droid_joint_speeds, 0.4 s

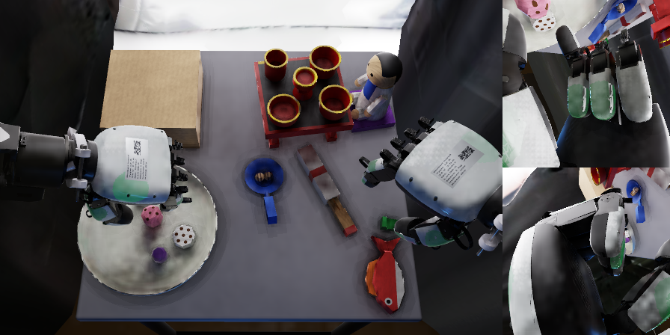R joints -58 -31 42 -5 54 -59, 364 -173 129, -20 69 -69, -76 -55 -33, 50, tips 36 108 76, 38 32 83, 11 74 12, 24 73 -4, 37 72 -19. L joints 28 -55 68 95 -47 -8, 376 140 60, -55 -16 -82, 27 -96 1, 37, tips 50 -105 61, 49 -43 64, 29 -76 1, 46 -71 -7, 57 -73 -27. Camera 149 0 702, 41 0 -91, 0 -100 0

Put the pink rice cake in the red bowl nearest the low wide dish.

[0.00, 0.00, 0.00, 0.00, 0.00, 0.00, 0.40, 0.000, 0.000, 0.000, 0.000, 0.000, 0.000, 0.000, 0.000, 0.000, 0.000, 0.000, 0.000, 0.000, 0.000, 0.000, 0.04, -0.03, 0.00, -0.04, 0.12, 0.01, 0.55, 0.000, 0.000, 0.000, 0.000, 0.000, 0.000, 0.000, 0.000, 0.000, 0.000, 0.000, 0.000, 0.000, 0.000, 0.000]
